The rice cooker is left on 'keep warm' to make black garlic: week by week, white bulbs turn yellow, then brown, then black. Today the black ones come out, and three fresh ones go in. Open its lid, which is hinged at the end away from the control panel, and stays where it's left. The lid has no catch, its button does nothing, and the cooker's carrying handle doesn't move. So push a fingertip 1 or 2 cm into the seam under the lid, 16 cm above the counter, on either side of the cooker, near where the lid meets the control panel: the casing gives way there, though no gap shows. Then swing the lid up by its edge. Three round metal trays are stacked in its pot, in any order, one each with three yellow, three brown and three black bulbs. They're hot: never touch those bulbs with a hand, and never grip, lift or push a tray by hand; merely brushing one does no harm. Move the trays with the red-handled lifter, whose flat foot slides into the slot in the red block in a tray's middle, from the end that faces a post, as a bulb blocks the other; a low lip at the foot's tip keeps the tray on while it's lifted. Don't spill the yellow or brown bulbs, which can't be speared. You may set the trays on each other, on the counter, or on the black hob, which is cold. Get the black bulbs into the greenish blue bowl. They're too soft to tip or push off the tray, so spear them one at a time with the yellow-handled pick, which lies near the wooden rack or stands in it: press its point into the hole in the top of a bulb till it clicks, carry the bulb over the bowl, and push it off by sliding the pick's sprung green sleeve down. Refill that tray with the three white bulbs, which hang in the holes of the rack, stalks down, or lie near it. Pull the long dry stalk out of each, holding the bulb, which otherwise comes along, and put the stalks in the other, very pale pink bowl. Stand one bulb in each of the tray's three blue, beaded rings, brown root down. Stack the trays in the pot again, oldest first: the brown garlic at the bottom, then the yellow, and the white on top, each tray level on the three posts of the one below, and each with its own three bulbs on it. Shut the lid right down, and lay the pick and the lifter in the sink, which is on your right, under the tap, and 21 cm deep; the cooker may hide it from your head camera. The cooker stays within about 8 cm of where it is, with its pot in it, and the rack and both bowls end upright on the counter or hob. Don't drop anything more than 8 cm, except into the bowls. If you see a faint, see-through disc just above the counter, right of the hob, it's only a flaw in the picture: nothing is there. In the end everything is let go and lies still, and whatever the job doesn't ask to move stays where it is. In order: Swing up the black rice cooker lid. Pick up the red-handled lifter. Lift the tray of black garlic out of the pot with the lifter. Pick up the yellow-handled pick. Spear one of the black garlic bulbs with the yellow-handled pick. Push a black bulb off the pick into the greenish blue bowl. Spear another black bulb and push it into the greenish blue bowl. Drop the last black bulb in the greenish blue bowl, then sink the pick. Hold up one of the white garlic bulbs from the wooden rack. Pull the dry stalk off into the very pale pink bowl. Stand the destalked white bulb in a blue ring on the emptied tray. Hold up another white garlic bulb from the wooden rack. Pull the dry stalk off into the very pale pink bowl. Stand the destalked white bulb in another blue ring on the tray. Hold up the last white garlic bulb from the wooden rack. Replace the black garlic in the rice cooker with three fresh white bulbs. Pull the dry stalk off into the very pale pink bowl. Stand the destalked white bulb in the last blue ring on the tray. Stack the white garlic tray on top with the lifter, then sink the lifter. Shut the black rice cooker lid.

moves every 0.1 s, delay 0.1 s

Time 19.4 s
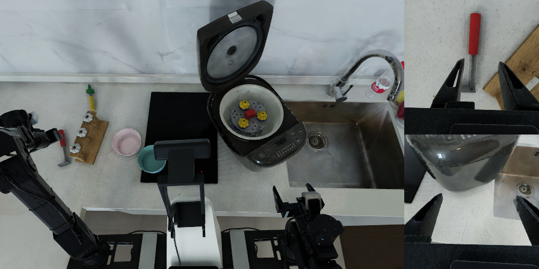C567 R568682286492542590600498509101 L352705336486591539590496543044

L503508501500502500500
L504508501500502500500
L503508501501503500500
L504508501501503500500
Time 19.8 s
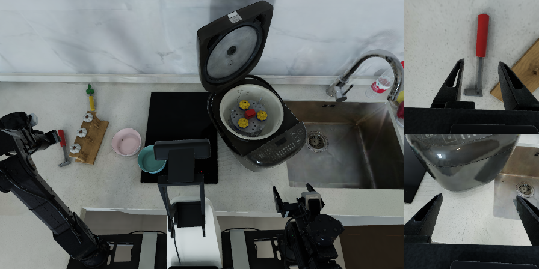C567 R568682286492542590600498509101 L349707336482590539591500542044

L505507501
L509505502500502498500
L509504503500502497500
L510503503500502497500
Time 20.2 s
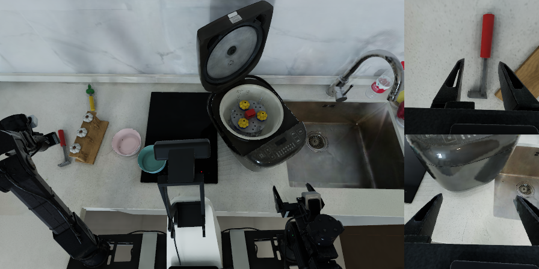C567 R568682286492542590600498509101 L348708335480590539591502542044

L510503504500502497500
L510503504500502497500
L508502503
L506501502
L503500502
